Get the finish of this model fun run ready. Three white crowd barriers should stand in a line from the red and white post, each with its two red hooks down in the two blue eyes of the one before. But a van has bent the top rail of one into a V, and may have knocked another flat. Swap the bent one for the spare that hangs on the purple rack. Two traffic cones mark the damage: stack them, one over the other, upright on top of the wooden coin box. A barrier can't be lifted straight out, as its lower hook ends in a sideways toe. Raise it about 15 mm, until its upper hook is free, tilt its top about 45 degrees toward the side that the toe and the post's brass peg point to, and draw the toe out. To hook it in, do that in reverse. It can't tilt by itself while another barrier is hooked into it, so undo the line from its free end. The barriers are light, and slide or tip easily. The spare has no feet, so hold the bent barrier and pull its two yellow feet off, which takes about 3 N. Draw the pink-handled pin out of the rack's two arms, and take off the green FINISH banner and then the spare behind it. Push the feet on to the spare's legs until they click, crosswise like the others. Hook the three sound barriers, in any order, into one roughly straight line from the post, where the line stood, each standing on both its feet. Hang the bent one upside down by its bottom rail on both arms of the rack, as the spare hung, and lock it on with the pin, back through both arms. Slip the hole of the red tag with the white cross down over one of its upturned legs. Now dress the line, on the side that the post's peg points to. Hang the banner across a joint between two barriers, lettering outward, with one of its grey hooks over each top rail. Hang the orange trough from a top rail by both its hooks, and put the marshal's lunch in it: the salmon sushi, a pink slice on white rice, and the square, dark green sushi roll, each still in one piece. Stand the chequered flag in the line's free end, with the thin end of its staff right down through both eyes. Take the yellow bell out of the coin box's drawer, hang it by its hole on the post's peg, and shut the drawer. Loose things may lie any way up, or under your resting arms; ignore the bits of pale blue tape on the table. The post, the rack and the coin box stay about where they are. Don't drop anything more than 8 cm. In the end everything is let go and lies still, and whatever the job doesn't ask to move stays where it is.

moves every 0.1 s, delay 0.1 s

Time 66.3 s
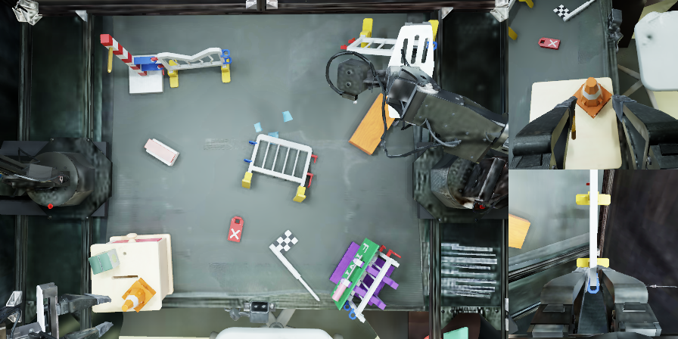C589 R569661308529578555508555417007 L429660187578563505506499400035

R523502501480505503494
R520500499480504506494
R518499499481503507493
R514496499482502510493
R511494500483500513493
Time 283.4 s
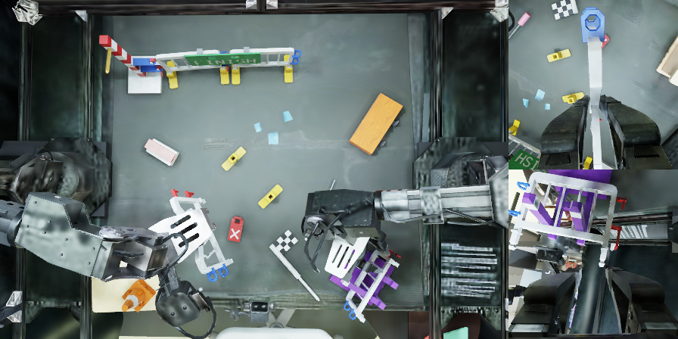C589 R564676204568553449450482415026 L476650223530595490417521449007

R507500504514500491500
R505501503510500494500
R502501502504499497500
R500502501
R500502501
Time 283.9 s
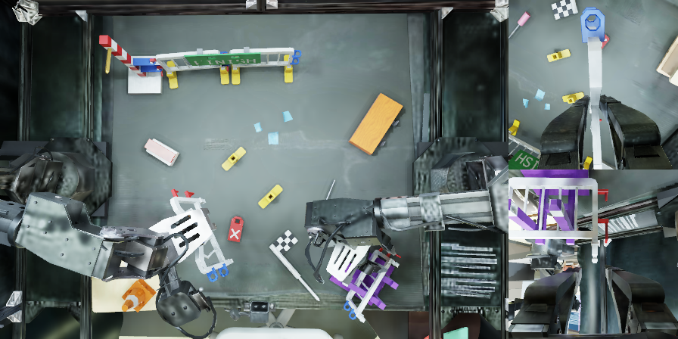C589 R566675206572553456449498414026 L476650223530595490417521449007

R501502501
R501502501
hold
R500502501
R500502501
R500502501
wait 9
R509504497
R517509492501501500500
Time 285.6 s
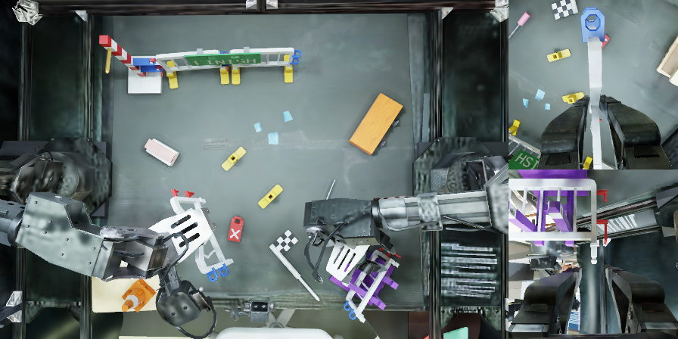C589 R567676206573553457449499414026 L476650223530595490417521449007

R521512490
R521511489
R517509492
R515508494
R510504496
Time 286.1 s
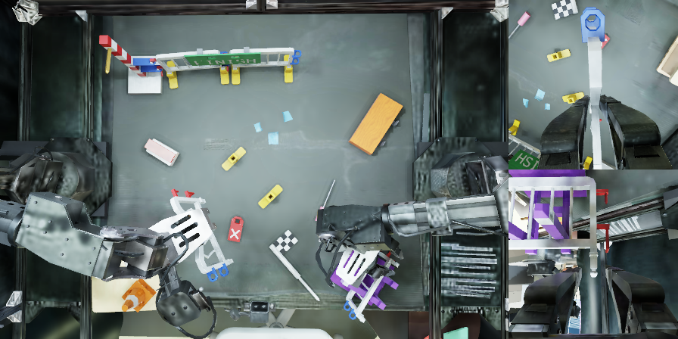C589 R572680202572554457449500414026 L476650223530595490417521449007

R507502498
R503500499499500500474
R500500499499500500474
R498495501499500501488
R496491502499500501493
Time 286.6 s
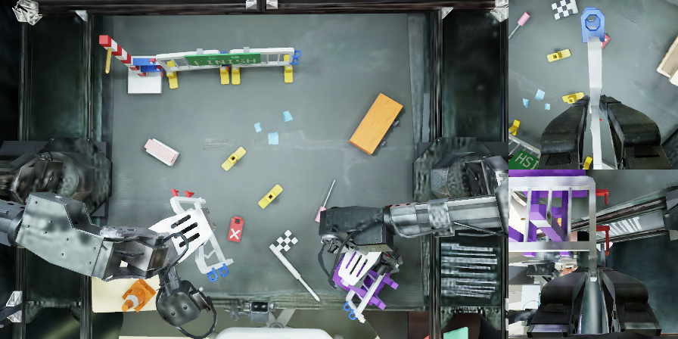C589 R573681202572553456449500414008 L476650223530595490417521449007

R488493507499500500493
R482498512500501500493
R477501515
R477501516
R476500516
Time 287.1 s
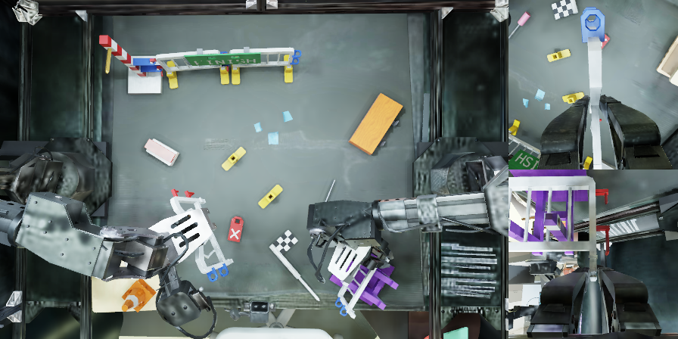C589 R567680205573553457449500414008 L476650223530595490417521449007

R477499516
R475497517
R474495518
R471494521497501503493
R470493523495502507493
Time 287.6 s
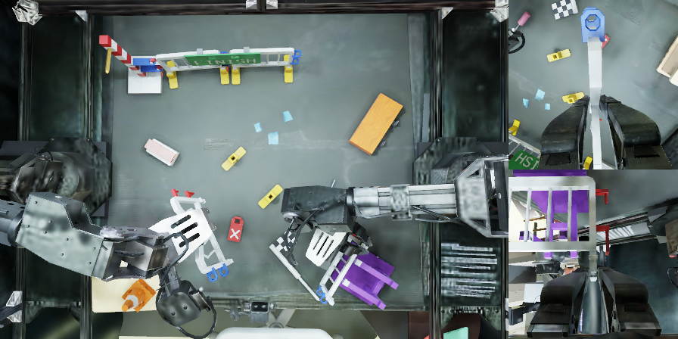C589 R556679212572553456449499414008 L476650223530595490417521449007

R478497521492503512493
R487501518490504516493
R490504516490505519493
R492504515490505520493
R491505516491505521493
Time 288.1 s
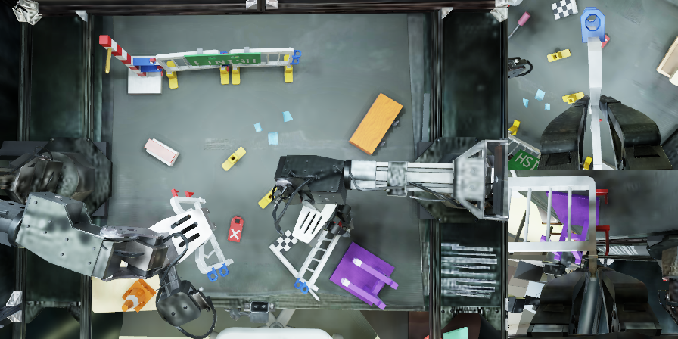C589 R547680220559561447448477417008 L476650223530595490417521449007

R491505517492505521493
R491506518494504521493
R491506519495504521493
R491505520496504522493
R492505522497504522493
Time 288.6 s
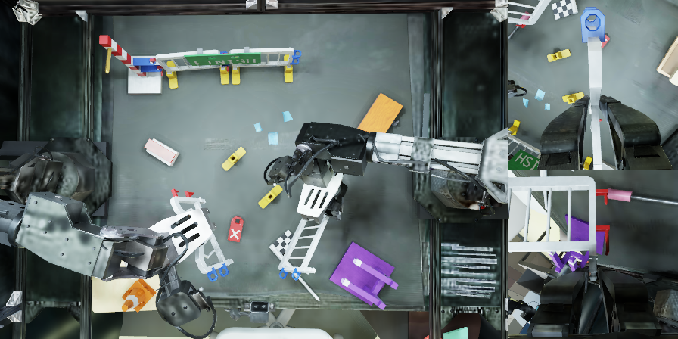C589 R541684227535570438456453423008 L476650223530595490417521449007

R492505524500503523493
R492506525502503523493
R493508527503503522493
R493510528504503521493
R495512530505504521493
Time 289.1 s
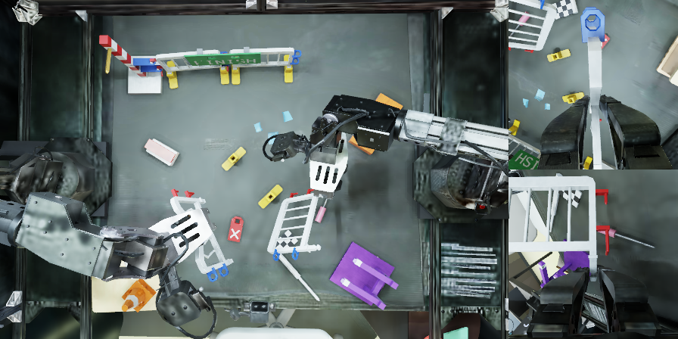C589 R535687238508578438473442423008 L476650223530595490417521449007

R495513531507503521493
R497515533508503521493
R498517533509503520493
R501519535511504518493
R504519537513504517493
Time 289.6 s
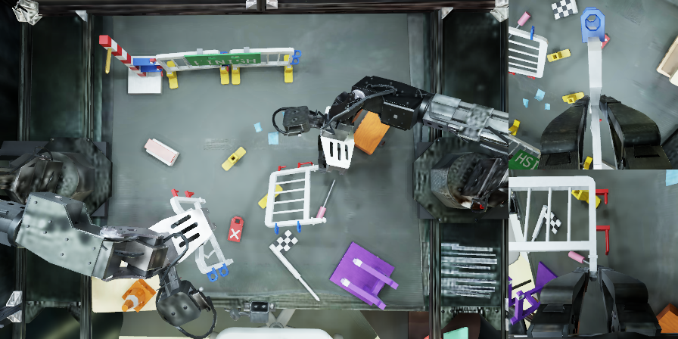C589 R531694253481583448490445417008 L476650223530595490417521449007

R504512524509503511493
R507513524510503509493
R509515528513502510493
R509512524510502507493
R512512527511503506493
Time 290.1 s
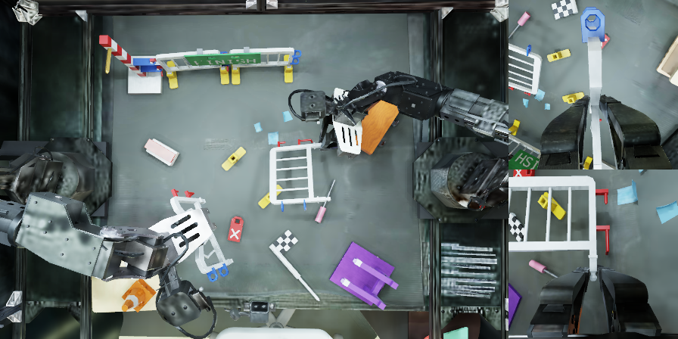C589 R532700267465586464498460408008 L476650223530595490417521449007

R515514529514502507493
R514512526512503505493
R517511525512503504493
R519512524513502503493
R518511524513502503493
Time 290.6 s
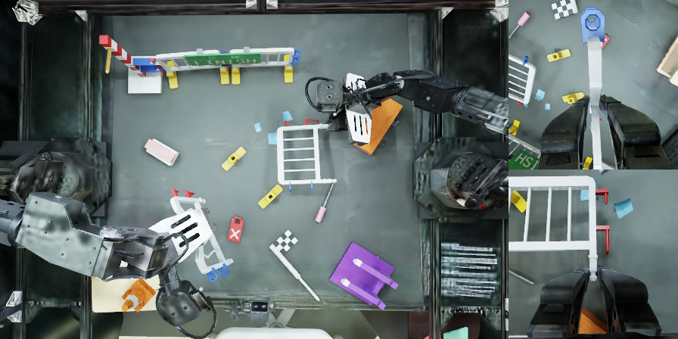C589 R537704279457588481500479402008 L476650223530595490417521449007

R513508515508502501493
R513507512506502500493
R513506510506502500493
R514506511506502500493
R513506509505502500493
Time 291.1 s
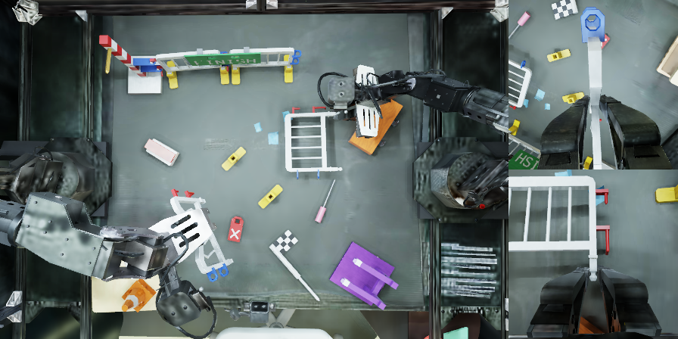C589 R541706286455589493500492400008 L476650223530595490417521449007

R511505507504502500493
R510504506503502499493
R510505505503502499493
R509505503
R507504501
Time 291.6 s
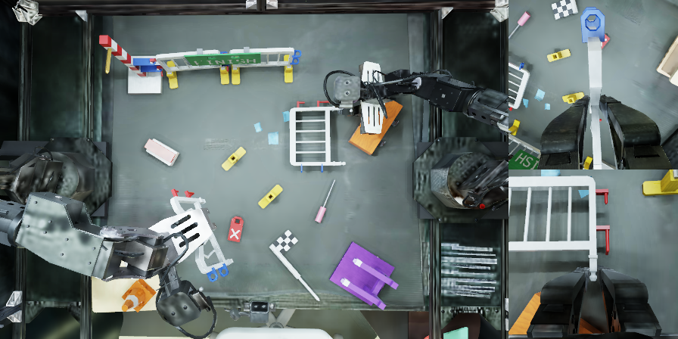C589 R544708290455589499500499400008 L476650223530595490417521449007

R505503499
R502501500
R500500501500500500493
hold
hold
R501500502
hold
hold
R500500502
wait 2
R500500502
hold
R501508499
R502514498499502500493
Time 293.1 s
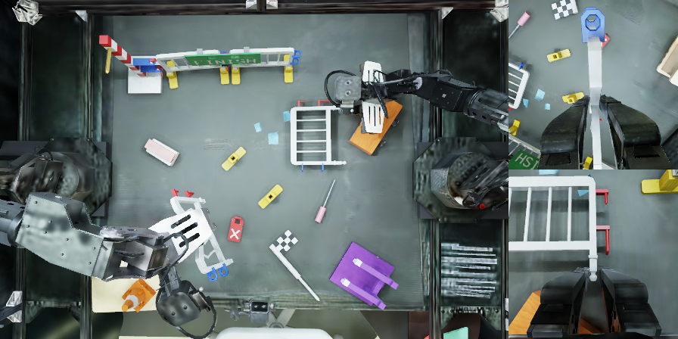C589 R544708290455589500500500400008 L476650223530595490417521449007

R503516497499503499493
R504514495498502499493
R504513495
R504513494
R504513494
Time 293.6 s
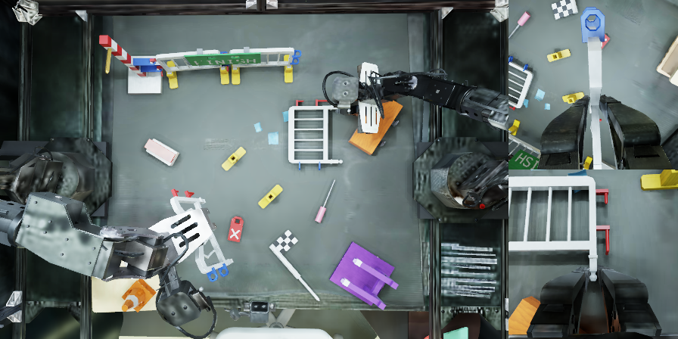C589 R544712291454589501498500400008 L476650223530595490417521449007

R505510494499501498514
R505507495499501498514
R504505494499500499511
R504505493
R505505492
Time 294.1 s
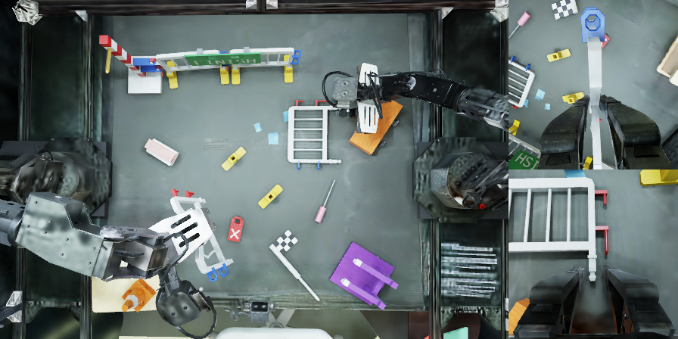C589 R544714292454589502497500400020 L476650223530595490417521449007

R504505493
R505505493
R502502497
R500499500500500500500
hold
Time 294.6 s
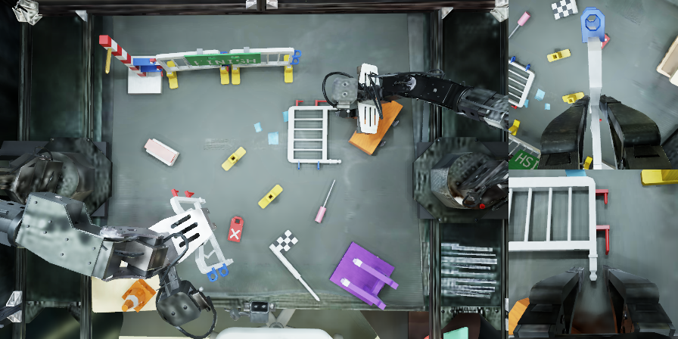C589 R544714291454589501497500400020 L476650223530595490417521449007

hold
hold
hold
L501510512505497503493
L502522522511494505493
L502523522511494506493
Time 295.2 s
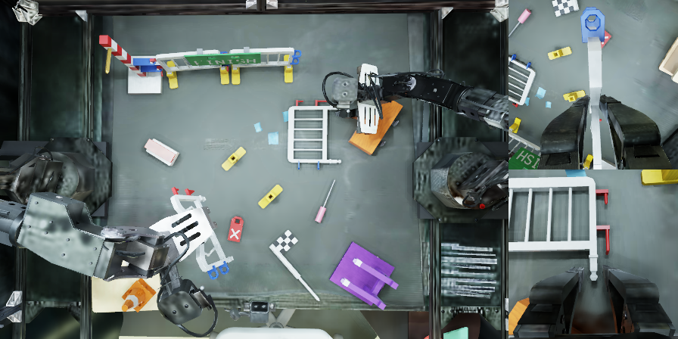C589 R544714291454589501497500400020 L477651225530595494417522448007

L501525527513493506493
L500525532515492506493
L499521527513493505493
L499519530514494505493
L499521535517493506493
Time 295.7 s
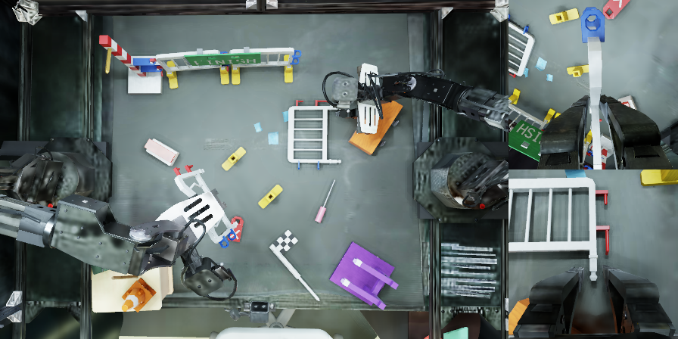C589 R544713291454589501497500400020 L478660236523596515421527445007

L498517528513494505493
L498515529515494504493
L498516534518494504493
L497516539522493504493
L498514540523494504493
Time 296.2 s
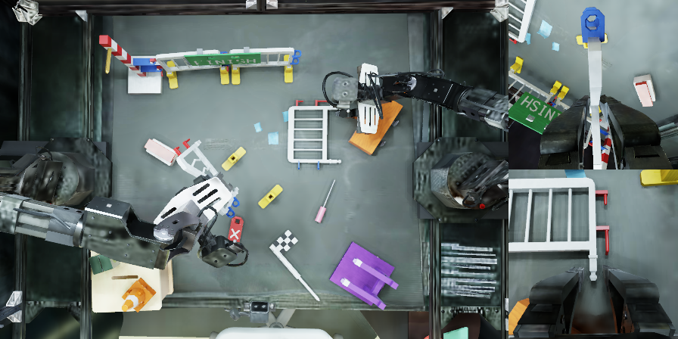C589 R544713291454589502497500400020 L478666249516591539424536446007

L499510539524495503493
L500507538524496503493
L501504537524497502493
L501502536524498502493
L503500533524499501493
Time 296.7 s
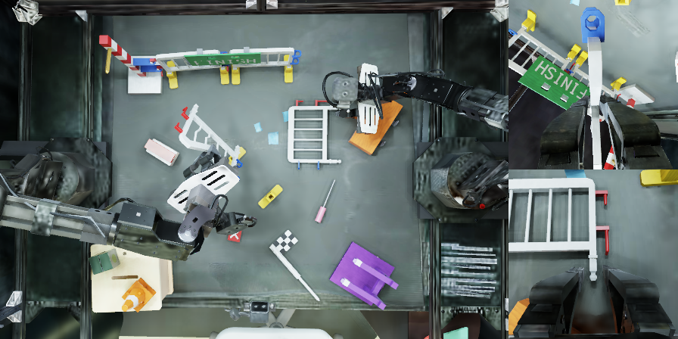C589 R544713291454589502497500400020 L479670263511573568425551457007

L504498531525500500493
L506496528525502499493
L507494525525503499493
L510493520524504499493
L511492517524505499493
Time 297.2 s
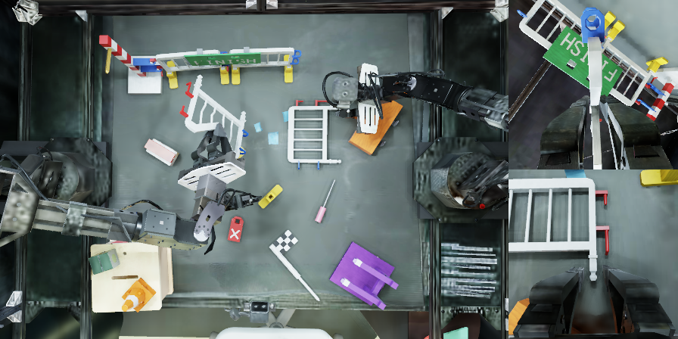C589 R544713291454589502497500400020 L482669274514546588425563479007

R507487501 L513492513523507498493
R513473502 L514492509522509498493
R512476502 L509494506516506499493
R500476500496499503508 L508495503514507499493
R487471498492499505508 L510495502514508498493
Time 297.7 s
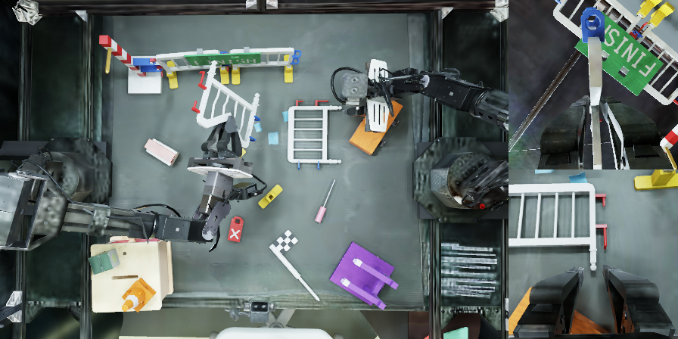C589 R546706291453588500497499400022 L488667277525519595426567506007

R484469499491499506500 L510496501514508498493
R479469497490497506500 L511497498513509498493
R475468494488496507500 L512498496514510498493
R474470494488496507500 L511498495513509498493
R475469493488495507500 L512499492513511498493
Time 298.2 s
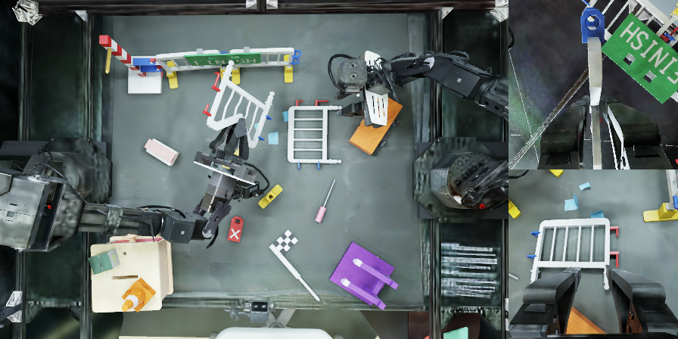C589 R538694288446583485502483401028 L494667276538502592430566527007

R476466494488495507500 L513501490512512498493
R479468494489495507500 L512501490511512499493
R478468493487493508500 L513503485512514499493
R475467491485491509500 L515506481512517498493
R474470491484490511500 L515509478511519498493
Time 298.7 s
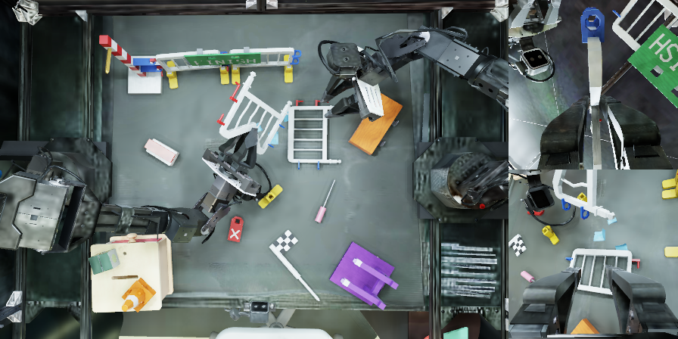C589 R529680283441572464514466407028 L500669270555487583439562550007

R475474492484490512500 L514510476510519499493
R476481494485490513500 L507506484507512500493
R477486496486491513500 L501501492504506499493
R484491498491494509500 L498498497502502499493
R486493500492495510500 L498497498
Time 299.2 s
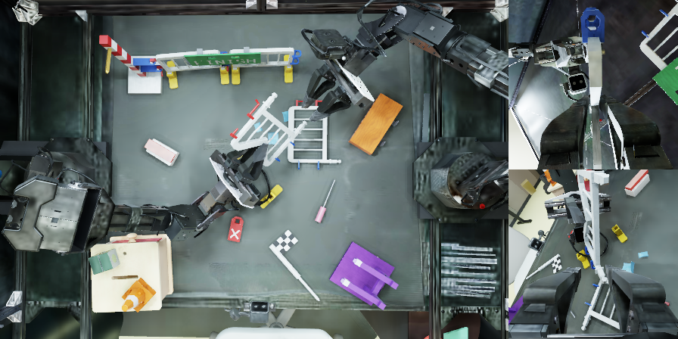C589 R519672278437551441533449421028 L505673263569480570450557566007

R486493501493495511500 L498496498501501498493
R486494501493495511500 L498496497
R490495501495497507500 L498496497
R491495502495498507500 L498496497
R491494502495498509500 L498496497
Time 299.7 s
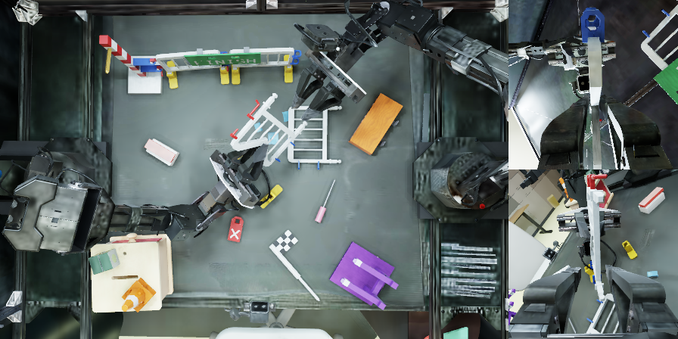C589 R514670278436537433544445429028 L505672263569480569451557566007

R490494503495497510500 L498496497
R491494503495497509500 L498496497
R493495502497499506500 L499497498
R496496501499499504500 L499498499
R498496501 L499498500
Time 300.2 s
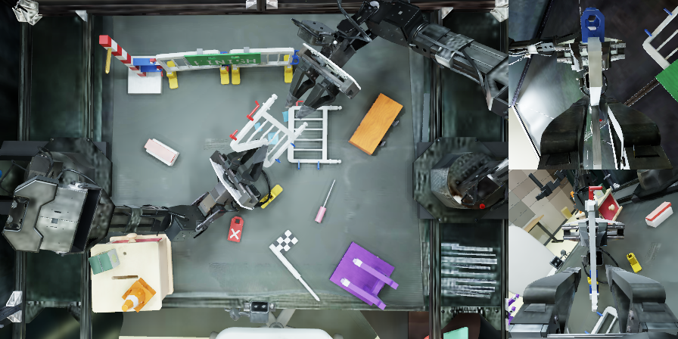C589 R512669278435526429550445434028 L505672263569479569451557566007

R499497502501500502500 L498499500
R499496502 L498498500
R499496501 L498499500
R499496501
R499496501
R499496501
R499495501
R499496500
R499496500
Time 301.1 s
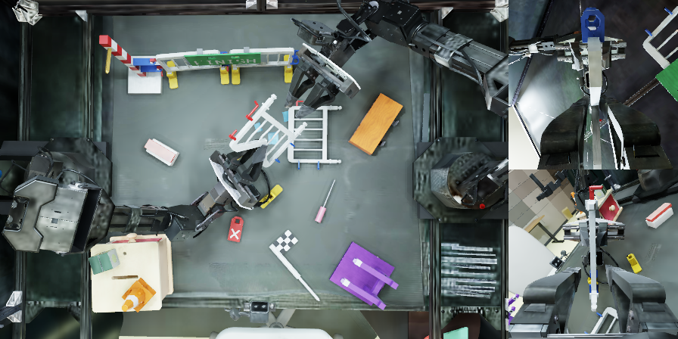C589 R512669278435525428551445434028 L504672263569479569452557567007

R499496501
R499496501
R499496500
R499496500
R499495500
R499496501
R499496501
R499495500
R499496500
R499496501
R499496500
R499495501
R499496501
R499496501
R499496501
R499496500
R499496501
R494501492500500501500
R490504485499499500500
R490505483
R490505482
R490505484
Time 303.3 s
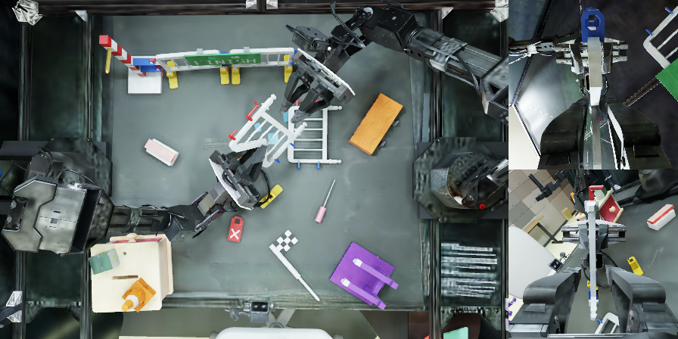C589 R509670276435525429551445434028 L504672263569478569452557567007

R491505486
R495504490
R496503491
R495503492
R495504490
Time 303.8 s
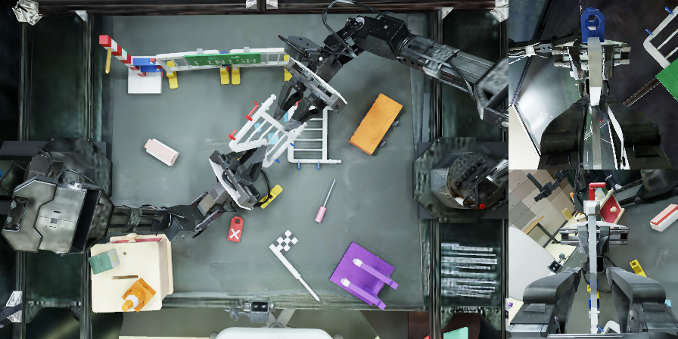C589 R505671272435525429551445434028 L504672263569478569452557567007

R496503492
R499503494
R499499498500500500472
R498497501501500501472
R499497500500500501486
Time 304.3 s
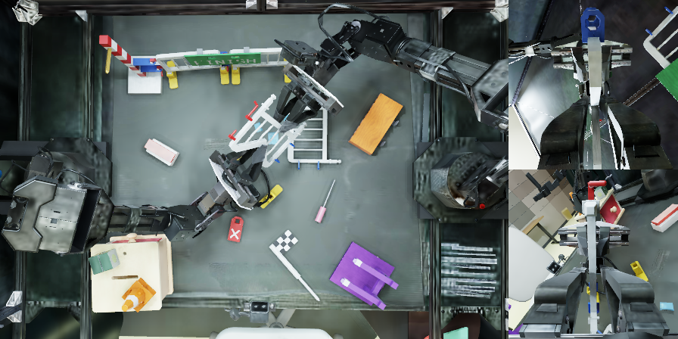C589 R504672271435525429551445434011 L504672263569478569452557567007

R499497500500500501493
R499497500500500501493
R499497500500500501493
R499497500
R499497500
R499497500
R499497499
R499497500
R499497500
R499497500
R499497500
R499497500
R499497500
R499498500
R499497500
R499497500
R499497500
R499498500
R499498500
R499497500
R499498500
R499498500
R499498500
R499498500
R499498500 L500500500500500500515
R499498500 L500500500500500500515
R499498500 L500499500500500500511
L500501501
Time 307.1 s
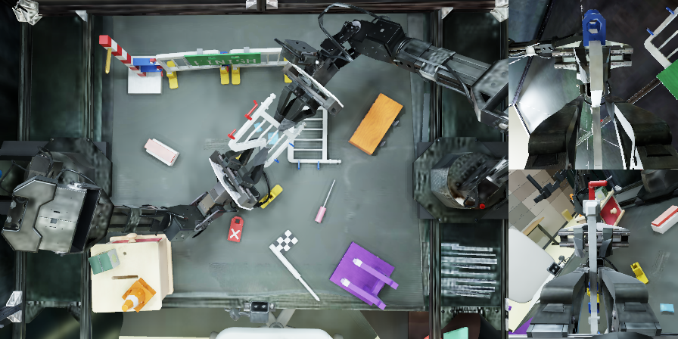C589 R504671271434524429551445434008 L504671263570478568452557567020

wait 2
L490505490
L481510480499500501500
L483510479
L492507480494502496500
L499503482488502490500
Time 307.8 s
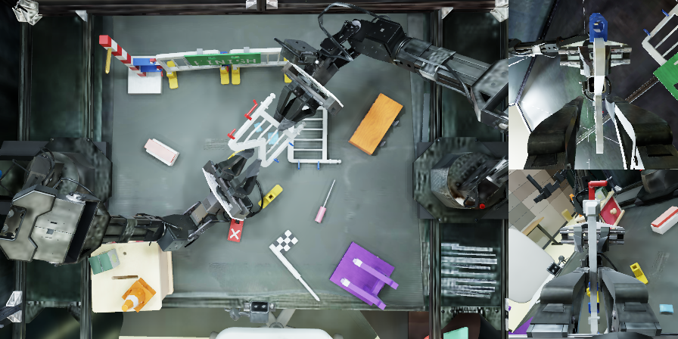C589 R504671271434524429551445434008 L500673256571479568454558567021

L505503482484502487500
L510503482483503487500
L512505483482503488500
L512505485482503488500
L512506484482503488500
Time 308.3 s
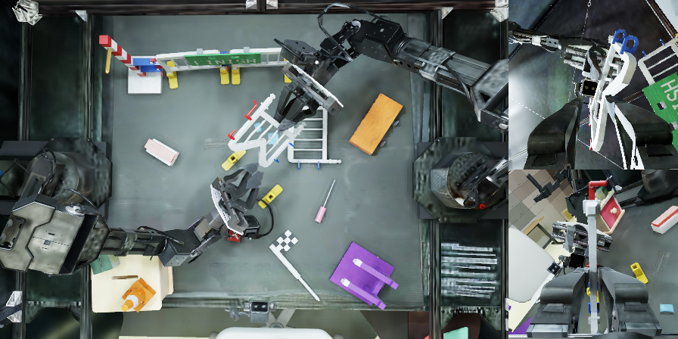C589 R504671271434525429551445434008 L502672250570482569469580551021

L512505482482503488500
L512505482482503488500
L512505481482503488500
L512504480481503487500
L512504479481503488500
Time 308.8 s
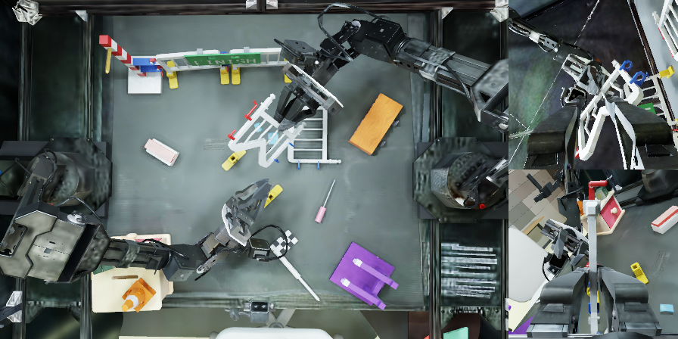C589 R504671271435525429551445434008 L506672243570488570488595528021

L512504479481503488500
L512505478481503488500
L511504477481503488500
L511504477481503489500
R501500485502495497493 L511503476481503489500
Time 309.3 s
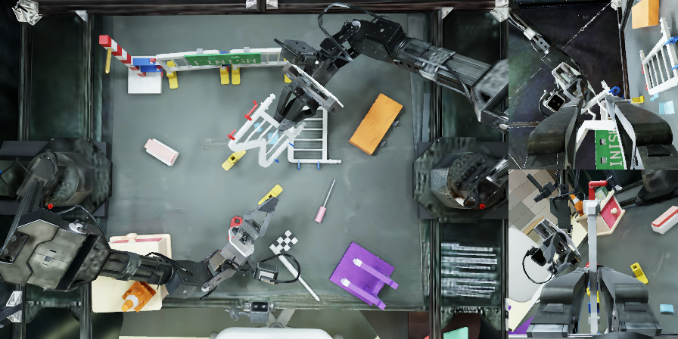C589 R504671271435525429551445434008 L510673235572495570507600500021

R501499470503490494493 L510503477481503489500
R501499472503490495493 L507503484487502492500
R503502470503489493493 L507502483488502493500
R506504467504489491493 L508502481486502492500
R506505472504490492493 L508502482487502493500
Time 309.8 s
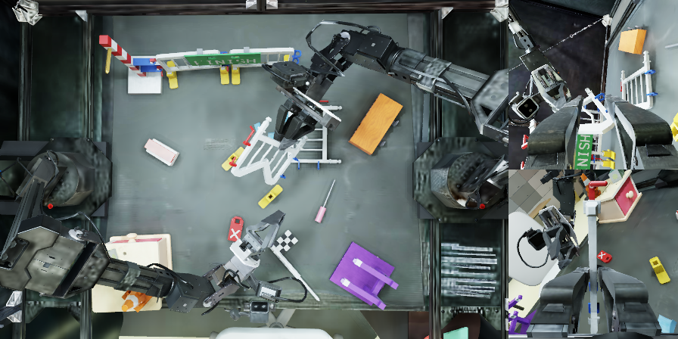C589 R505671259447532422555443439008 L512673228574500568521595477021

R507505468505489492493 L507502480487502493500
R509506467505488490493 L508502478485502491500
R508504473505491492493 L507501481487502493500
R510505471506490491493 L507501480486502493500
R512506469507489490493 L508500478483502492500
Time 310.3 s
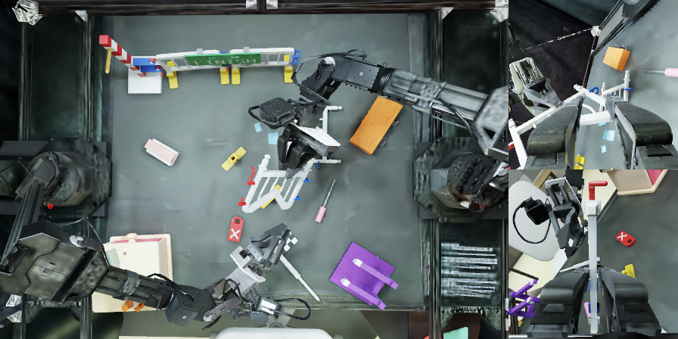C589 R509674244465544417557440444008 L514673221576505565530586459021

R509504476506491493493 L506501481487501493500
R512505474507490492493 L506500478486502493500
R515507472510489490493 L507500475484502492500
R518507468512487489493 L508499471481502490500
R519507466514487490493 L508499469480502490500
